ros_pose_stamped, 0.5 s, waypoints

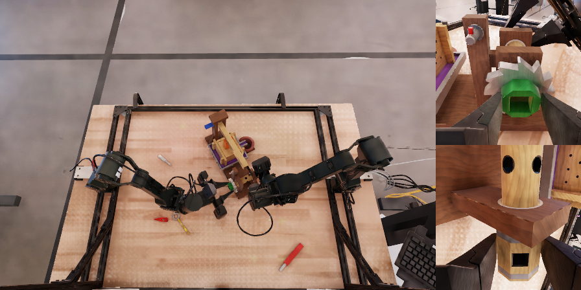R 37 -143 78, 65 27 -71, 63 34 70, 32. L -22 -22 75, 44 -86 -27, -89 -46 0, 30. Camera -298 5 1043, 43 1 -90, 1 -100 -1
right_pose: {position: {x: 0.0374, y: -0.1426, z: 0.0777}, orientation: {x: 0.486, y: 0.786, z: 0.308, w: 0.225}}
right_gripper: {position: 0.0319}
left_pose: {position: {x: -0.0220, y: -0.0222, z: 0.0754}, orientation: {x: 0.679, y: -0.414, z: 0.518, w: 0.315}}
left_gripper: {position: 0.0300}

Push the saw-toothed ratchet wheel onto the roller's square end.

right_pose: {position: {x: 0.0356, y: -0.1407, z: 0.0785}, orientation: {x: 0.486, y: 0.786, z: 0.310, w: 0.222}}
right_gripper: {position: 0.0194}
left_pose: {position: {x: -0.0174, y: -0.0313, z: 0.0755}, orientation: {x: 0.679, y: -0.412, z: 0.519, w: 0.316}}
left_gripper: {position: 0.0165}
